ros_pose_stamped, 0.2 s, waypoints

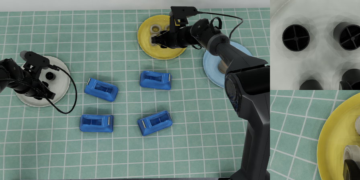R 486 -115 53, 43 49 -76, 29 -87 -40, 11. L 315 265 42, 22 -11 -97, -44 -90 0, 25. Camera -1 0 858, 35 -3 -93, -3 -100 3
right_pose: {position: {x: 0.4865, y: -0.1150, z: 0.0532}, orientation: {x: -0.933, y: -0.088, z: -0.255, w: 0.239}}
right_gripper: {position: 0.0107}
left_pose: {position: {x: 0.3151, y: 0.2648, z: 0.0416}, orientation: {x: 0.967, y: -0.224, z: 0.121, w: 0.030}}
left_gripper: {position: 0.0245}

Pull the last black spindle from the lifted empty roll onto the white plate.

right_pose: {position: {x: 0.4845, y: -0.1149, z: 0.0452}, orientation: {x: -0.928, y: -0.088, z: -0.250, w: 0.263}}
right_gripper: {position: 0.0000}
left_pose: {position: {x: 0.3130, y: 0.2628, z: 0.0336}, orientation: {x: 0.966, y: -0.228, z: 0.121, w: 0.029}}
left_gripper: {position: 0.0223}
